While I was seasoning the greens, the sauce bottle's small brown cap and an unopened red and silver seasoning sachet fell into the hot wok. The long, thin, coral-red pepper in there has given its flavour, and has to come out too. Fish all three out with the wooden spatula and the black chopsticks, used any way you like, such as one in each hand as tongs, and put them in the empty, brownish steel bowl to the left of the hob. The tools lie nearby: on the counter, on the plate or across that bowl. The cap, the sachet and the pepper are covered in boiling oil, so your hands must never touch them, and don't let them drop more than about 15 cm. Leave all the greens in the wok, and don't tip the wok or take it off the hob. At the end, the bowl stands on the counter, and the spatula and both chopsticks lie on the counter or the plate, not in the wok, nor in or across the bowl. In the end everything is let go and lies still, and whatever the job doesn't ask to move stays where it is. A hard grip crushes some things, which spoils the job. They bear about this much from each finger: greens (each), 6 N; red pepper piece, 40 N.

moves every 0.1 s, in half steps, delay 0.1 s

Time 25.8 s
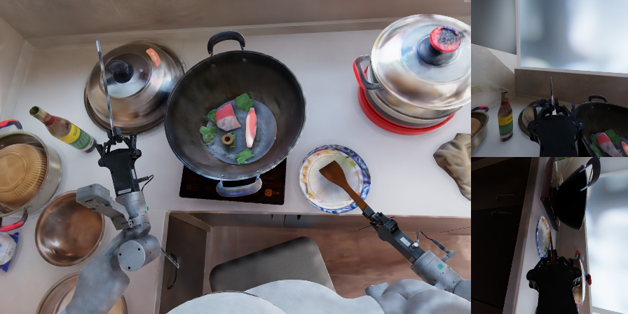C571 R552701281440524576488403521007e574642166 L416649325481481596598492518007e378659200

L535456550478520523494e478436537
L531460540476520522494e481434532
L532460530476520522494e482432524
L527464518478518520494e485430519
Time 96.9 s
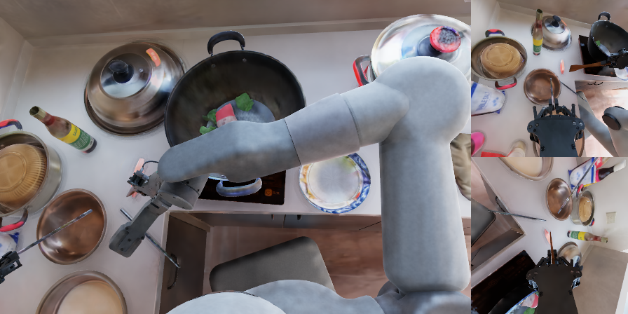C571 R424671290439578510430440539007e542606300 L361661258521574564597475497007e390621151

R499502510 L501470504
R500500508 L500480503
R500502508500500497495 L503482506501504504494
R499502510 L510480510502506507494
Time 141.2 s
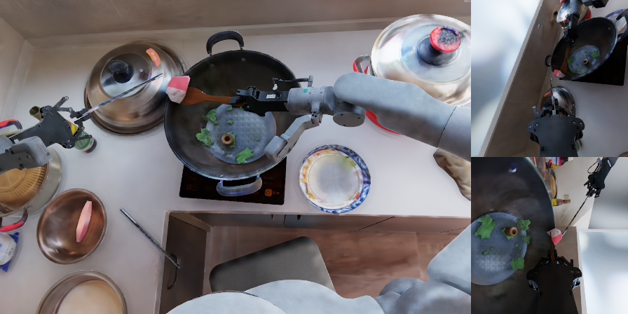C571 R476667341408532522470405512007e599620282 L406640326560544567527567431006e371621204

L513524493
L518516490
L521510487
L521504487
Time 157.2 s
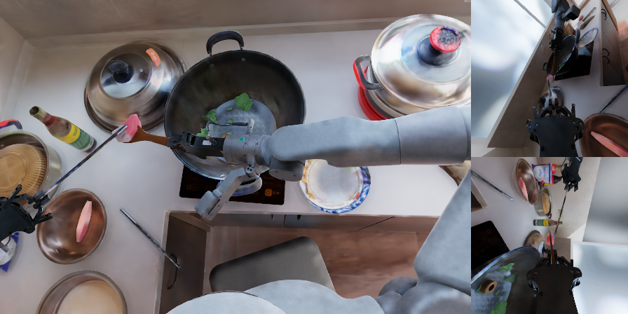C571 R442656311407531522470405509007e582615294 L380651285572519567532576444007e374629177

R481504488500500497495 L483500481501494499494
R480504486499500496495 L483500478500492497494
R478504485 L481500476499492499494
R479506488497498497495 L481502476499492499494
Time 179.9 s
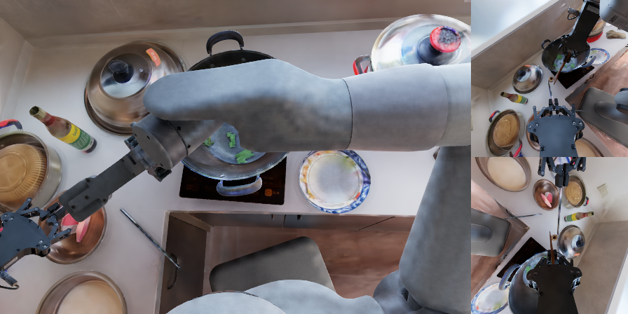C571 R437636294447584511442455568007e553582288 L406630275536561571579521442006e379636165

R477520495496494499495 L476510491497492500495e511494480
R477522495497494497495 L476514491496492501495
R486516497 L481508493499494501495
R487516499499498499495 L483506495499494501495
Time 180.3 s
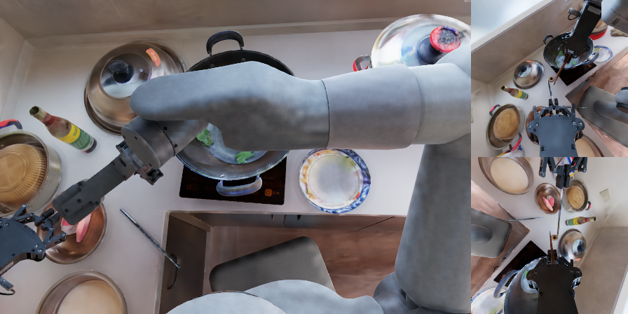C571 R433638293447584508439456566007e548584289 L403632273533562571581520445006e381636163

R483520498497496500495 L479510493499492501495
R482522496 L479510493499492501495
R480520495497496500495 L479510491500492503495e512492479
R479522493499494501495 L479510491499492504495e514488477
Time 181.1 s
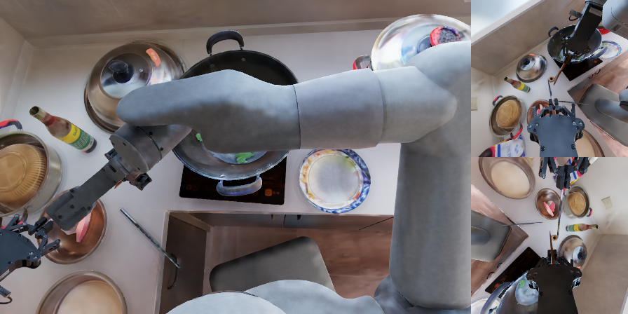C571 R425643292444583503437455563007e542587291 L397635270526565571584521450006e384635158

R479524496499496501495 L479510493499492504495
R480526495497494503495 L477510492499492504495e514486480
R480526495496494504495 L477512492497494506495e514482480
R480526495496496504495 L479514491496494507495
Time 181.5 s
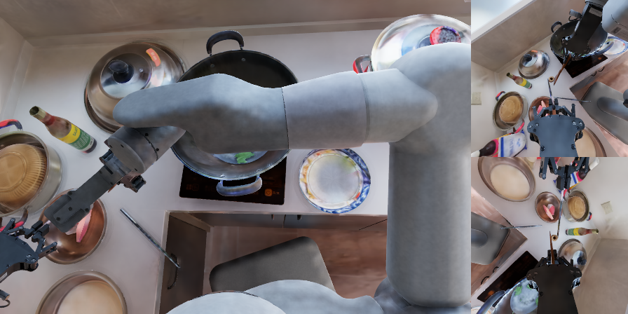C571 R420647291442581500436454561007e539590293 L394638269521567571585523453006e385634155

R480526495497496503495 L479512493496494507495
R482526496497496503495 L481510493497494506495
R484524496497498503495 L483508495497494506495
R484524496496498504495 L481508493497494506495e510484487
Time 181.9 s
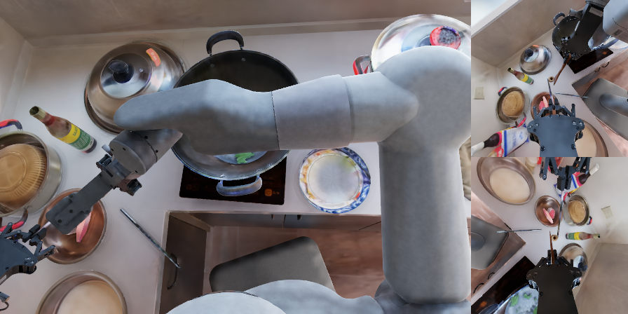C571 R416651290439579498436453560007e537593294 L391640268516570570586525455006e387633154

R484526493496498504495 L481510493496496507495e511480486
R484528493496498504495 L481514493496496507495
R490520496 L486508497497496506495
R489520495497498503495 L484506496497496506495
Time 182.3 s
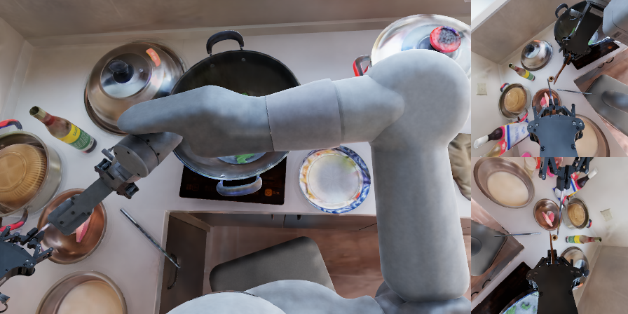C571 R413654289437577495437452561007e535597296 L388642267512572568585527456006e388630152

R484522493496496504495 L483508495497496506495
R484528493496496504495 L483512495496496507495
R490522496 L487508496497496506495
R490522493496500501495 L487508496497496506495e510484490
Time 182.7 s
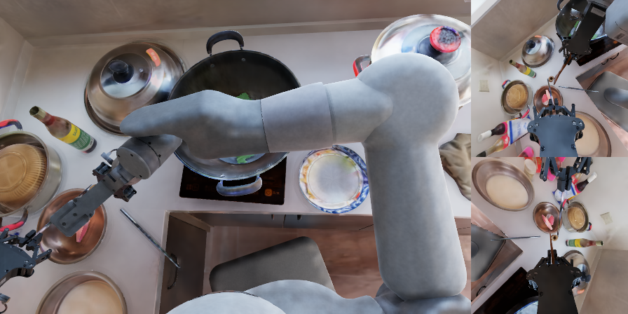C571 R410657288434575493437451560007e534599297 L386644266509574567585529457006e388630152

R486524492494498503495 L483510495497496506495e511480488
R484528490494498503495 L483514492494496506495
R484528490496498504495 L483512492496496507495
R484528490496498504495 L483512492496496507495
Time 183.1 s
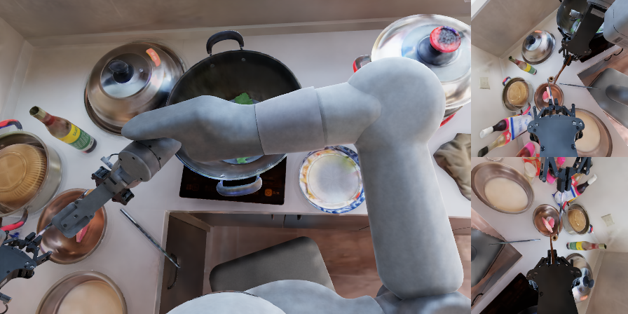C571 R406661286432572490438450561007e531603298 L384646265504576565585532457006e389627150

R487524490494498503495 L484510493496496507495
R487524490494498503495 L484510493494496506495
R486526489496498504495 L483510492494496506495
R484528488494498503495e490536507 L481510490494496506495
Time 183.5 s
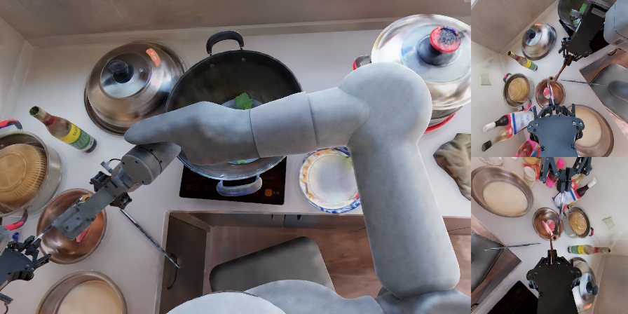C571 R403665284429570488439450562007e530607299 L382649263500579562584533458006e390626150

R490522490494498503495e493532507 L486508492496496504495
R490520490494498503495 L487508490496496504495e508484491
R487522488493496504495 L484508490496496507495e508482491
R486526486493496504495 L483510489494496506495
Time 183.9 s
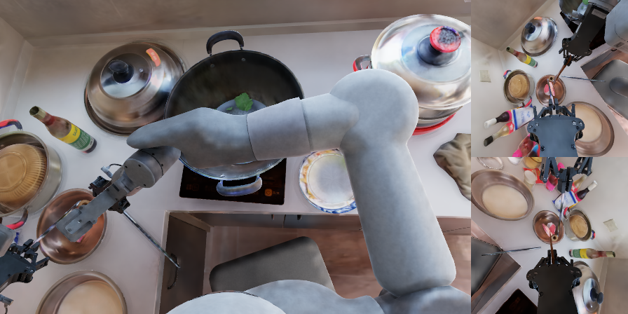C571 R400669282427567484440450562007e528612300 L380650261496581559584535458006e391624149

R493518493 L487506493496498504495
R493518493496498501495 L489506492496496504495
R490518490494498503495 L486506492497496506495
R488522489494498503495 L487508490496496504495
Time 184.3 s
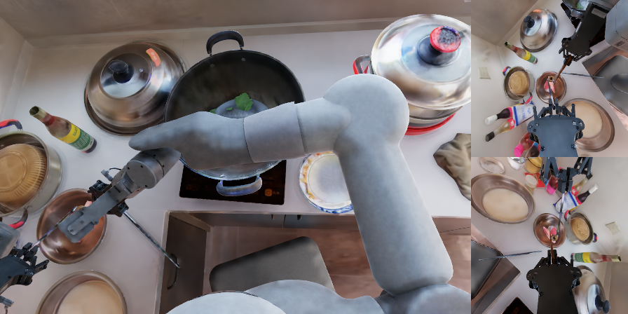C571 R398672280426564481440450563007e526616300 L378652260493582557583536458006e391623149

R494516492 L489504495
R500512494 L487498502
R504508496e503518503 L485492507
R506508494e504518504 L485490510
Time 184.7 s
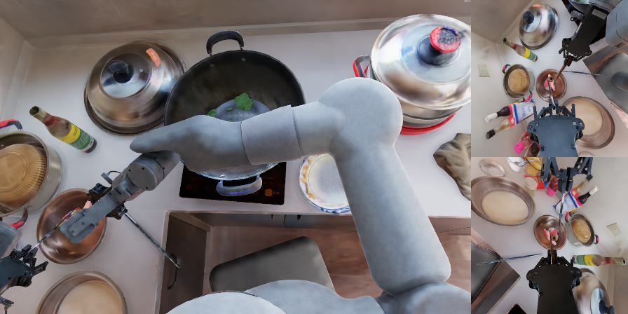C571 R396673280425563480441450563007e526618300 L377653260493583555583535458006e391622149

R507508493 L483490509e496486507
R508510491 L482490510e497484506
R507508493 L483492506
R507500493 L485482507
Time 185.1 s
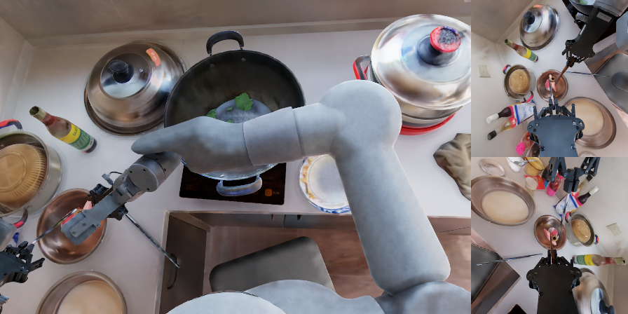C571 R397673279425563480441450563007e526619300 L376652261493583555584535458006e389620151

R507494493 L482472510
R508488491 L478468512
R508492491 L480474509
R507500493 L485484505
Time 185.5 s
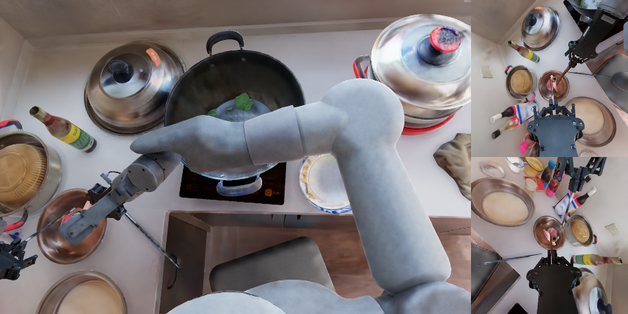C571 R397670279425563480441449563007e527618300 L375647263494583555584534457005e388619153

R507506493 L486490503e504488499
R507508493 L487492502e504488499
R507508493 L486494500501496504496
R507508493 L486494500
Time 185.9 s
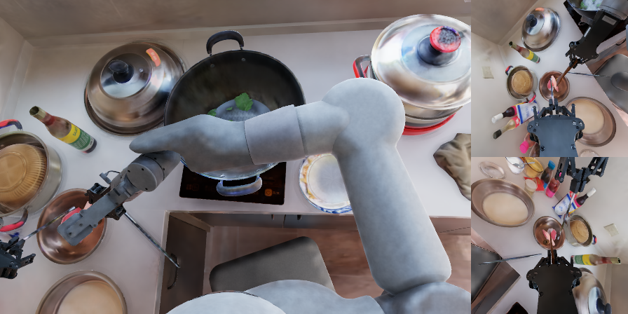C571 R397670279425563480441449563007e527618300 L375647263494583555584534457005e388618154

R507508493 L487494502
R504506496 L490494502
R503506497 L494496500
R501504499 L497498500
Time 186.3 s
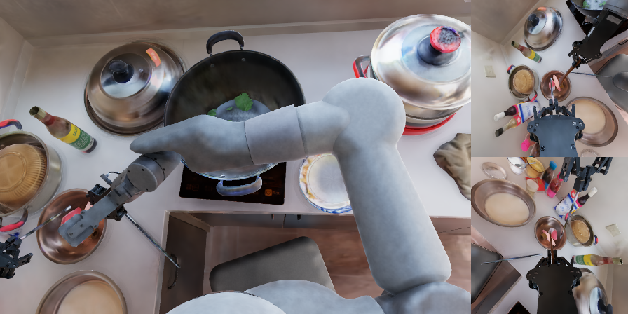C571 R398671278425563480441450563007e527618300 L373646263492583555584536458005e388618153

hold
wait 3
R503496500497500500495e506504503
R508484500490502504495e519516507
R516464504482506510495e536532512
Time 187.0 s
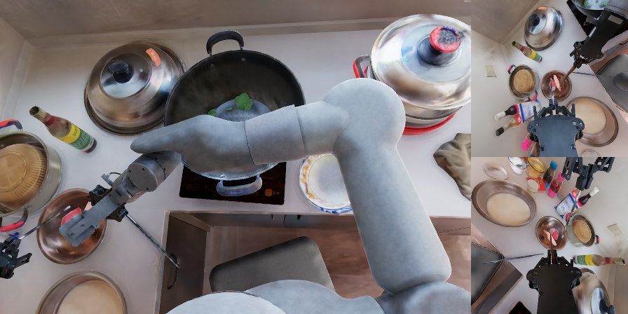C571 R398670278425563478440452564007e528620301 L373646263492583555584536459005e388618153

R524446512473510513495e554550516
R537432525469514515495e570564514
R553424540468518519495e585574510
R571420559468522522495e599580501
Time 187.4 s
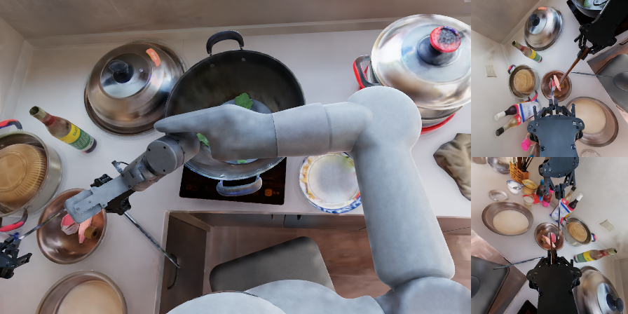C571 R406657282417549474452461578007e542631303 L373646263492583555584536459005e388618153

R591424579469526520495e609582488
R609432591472530518495e615580475
R625444598476532516495e619572462
R638460596483534512495e621562449
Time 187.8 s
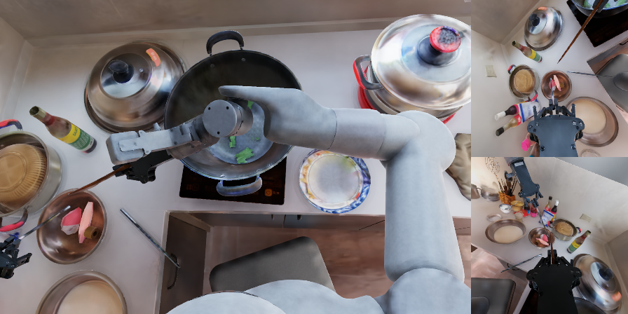C571 R427643300407534483473473593007e564645299 L373646263492583555584536459005e388618153

R645474589490534507495e618548441
R644486572496532501495e610532434
R638496558499530496495e600518433
R624502541501526493495e586506436
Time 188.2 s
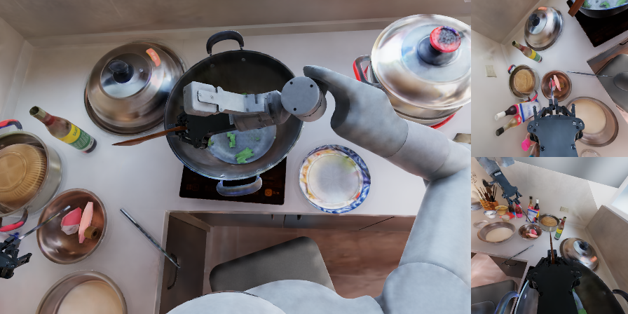C571 R455640315406533504496477597007e585653288 L373646263492583555584536459005e388618153

R604504528504522490495e572498442
R582506515504518490495e556492454
R558504509504512493495e540492464
R534504505503508494495e524494478
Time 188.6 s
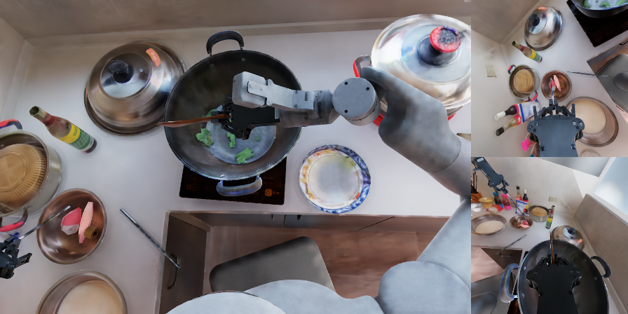C571 R473641319409538516506475596007e597653279 L373646263492583555584536459005e388618153

R514502503e510496490
R504500501
hold
hold
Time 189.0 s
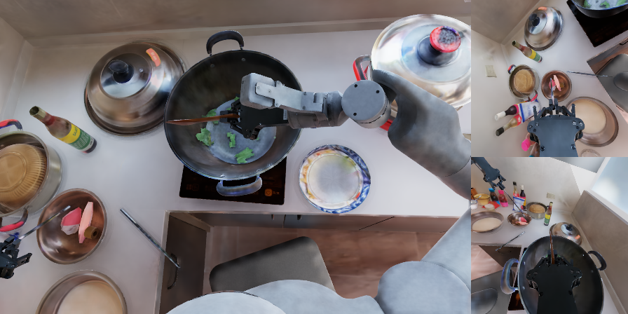C571 R474642319410540518507474596007e599652277 L373646263492583555584536459005e388618153

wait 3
R500498503501500501495e500502500
R497496511506502503495e499508499
R496496524510506507495e496516496
R496494535514508511495e494526492
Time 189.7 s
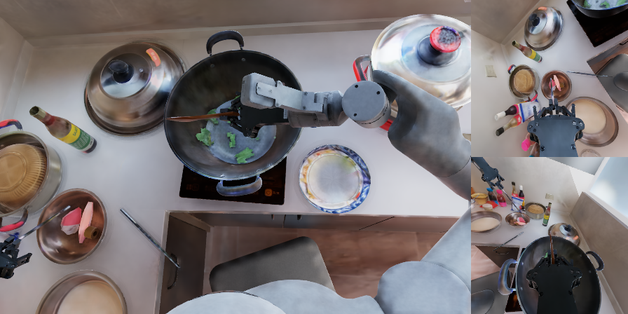C571 R474641322409536521510470595007e598654276 L373646263492583555584536459005e388618153

R499494544517512514495e491536486
R503492555520516517495e490544482
R510492559523518519495e490550473
R521492565524522521495e489556465
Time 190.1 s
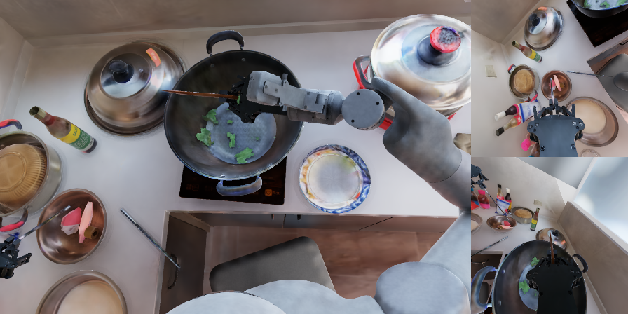C571 R475638333409521536524457587007e597661272 L373646263492583555584536459005e388618153

R535496570527528521495e489560456
R549498570530530521495e490560446
R566506564530532518495e492560434
R583514558531536516495e491560422
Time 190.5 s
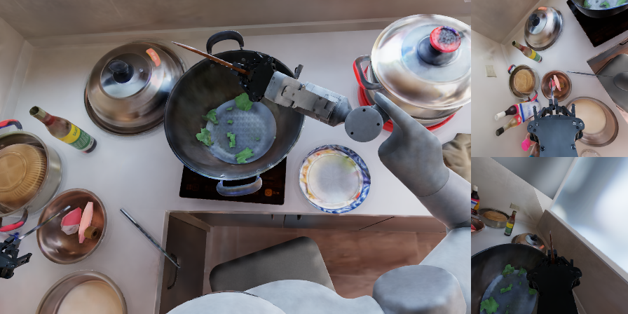C571 R485635347418498557548443567007e595673262 L373646263492583555584536459005e388618153

R600524546531538514495e493556410
R612536533530538506495e492548398
R621546516531540499495e494538388
R624556498531538494495e493528380
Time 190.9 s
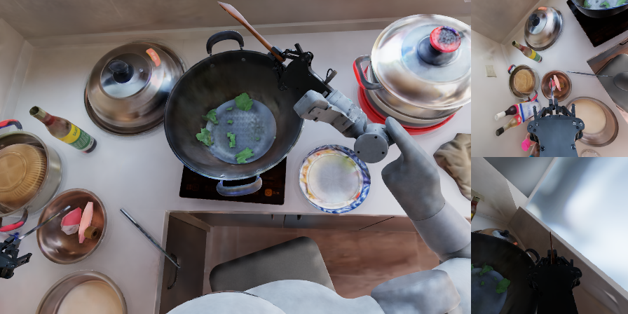C571 R506639354436476573565432534007e593682243 L373646263492583555584536459005e388618153

R621568475528534485495e495514373
R618578458524532478495e495500370
R606586441522526471495e493486369
R592590425519520466495e490472371
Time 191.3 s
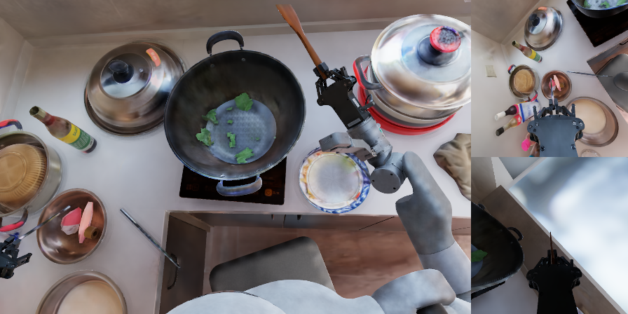C571 R529651345448467579558418504007e592682219 L373646263492583555584536459005e388618153

R582596415512514462495e490460374
R572600405503508459495e488448380
R563602397498502456495e486438387
R554602391493498458495e484430398
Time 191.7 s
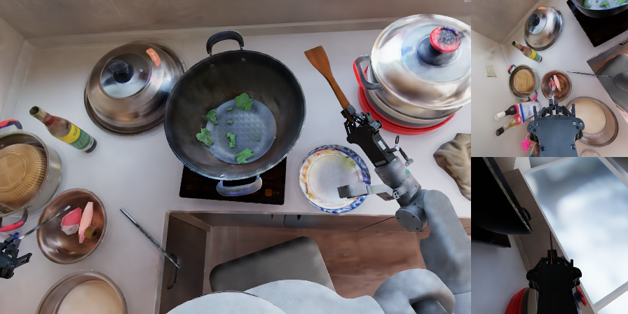C571 R542669326443477579531405495007e590673196 L373646263492583555584536459005e388618153

R549598389488494458495e484426410
R544594387482490461495e481424421
R543584389481490465495e482424432
R540576395478490468495e482428444
